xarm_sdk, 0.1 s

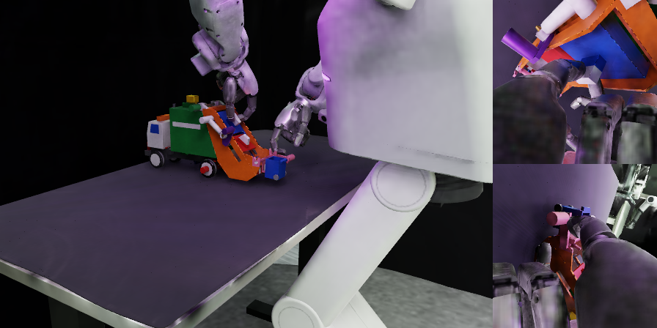R 318 -90 73, -46 69 -57, -80 -3 61, 31, tips -40 -74 200, -36 -112 198, -18 -75 99, 1 -78 91, 19 -87 80. L 421 8 150, 34 2 -94, 4 -100 -1, 10, tips -39 86 193, -38 104 193, -17 75 101, 3 76 93, 21 82 84. Camera -227 922 338, 54 -80 -26, -83 -56 0
right.set_servo_cartesian([317.6, -89.6, 72.6, 133.1, 34.1, -118.8])
right.set_gripper_position(283)
right.move_thumb(-40.4, -74.5, 199.8)
right.move_index(-36.3, -112.5, 197.9)
right.move_middle(-17.5, -74.8, 99.2)
right.move_ring(1.1, -78.5, 90.6)
right.move_little(19.3, -86.8, 80.1)
left.set_servo_cartesian([420.9, 7.7, 149.9, -179.7, -20.1, 2.1])
left.set_gripper_position(91)
left.move_thumb(-39.2, 86.0, 192.6)
left.move_index(-38.4, 103.8, 192.7)
left.move_middle(-16.6, 74.7, 100.7)
left.move_ring(2.8, 75.5, 92.7)
left.move_little(20.6, 82.5, 84.1)

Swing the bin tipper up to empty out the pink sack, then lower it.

right.set_servo_cartesian([316.2, -87.8, 70.7, 133.1, 34.1, -118.9])
right.set_gripper_position(308)
right.move_thumb(-40.1, -75.1, 199.6)
right.move_index(-36.2, -112.1, 197.8)
left.set_servo_cartesian([420.9, 7.6, 149.9, -179.7, -20.2, 2.2])
left.set_gripper_position(0)
left.move_thumb(-39.1, 86.0, 192.6)
left.move_index(-38.3, 103.5, 192.6)
